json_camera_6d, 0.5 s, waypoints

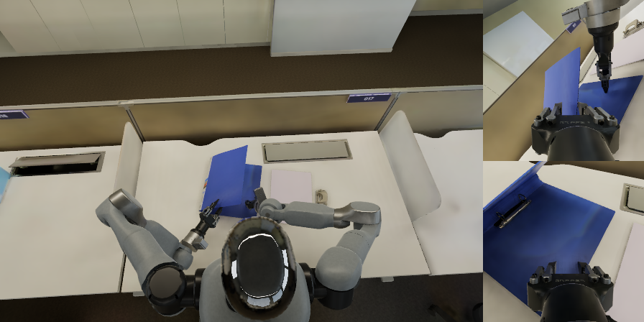R 48 195 1442, -23 -3 97, 91 -35 21, 44. L -101 197 1321, 49 -66 57, 54 74 40, 33. Camera 1344, 0 -52 -85
{"right": {"position": [0.048, 0.195, 1.442], "rotation": [-0.336, -0.936, -0.107, 0.913, -0.351, 0.208], "gripper": 0.044}, "left": {"position": [-0.101, 0.197, 1.321], "rotation": [0.687, -0.113, -0.718, 0.537, 0.745, 0.397], "gripper": 0.033}}

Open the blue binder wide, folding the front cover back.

{"right": {"position": [0.048, 0.200, 1.446], "rotation": [-0.339, -0.936, -0.098, 0.913, -0.352, 0.207], "gripper": 0.044}, "left": {"position": [-0.155, 0.180, 1.322], "rotation": [0.499, -0.411, -0.763, 0.777, 0.602, 0.183], "gripper": 0.024}}
